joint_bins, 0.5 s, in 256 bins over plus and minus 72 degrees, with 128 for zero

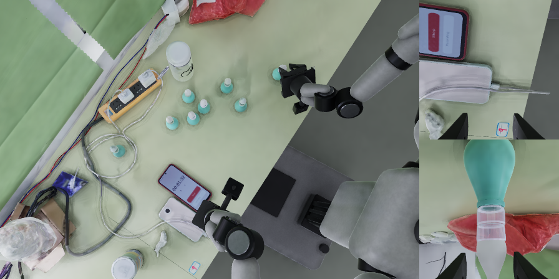R joints -50 69 -109 -118 -94 50 -65, 314 -313 97, 56 -51 -65, 67 74 1, 31. L joints -55 73 -75 -141 -5 57 -57, 308 175 185, 1 0 -100, -100 2 -1, 30. Camera 362 101 1157, 6 -11 -99, -89 -46 0

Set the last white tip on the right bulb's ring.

116 136 113 109 113 129 113 91 128 128 128 128 128 128 128 90
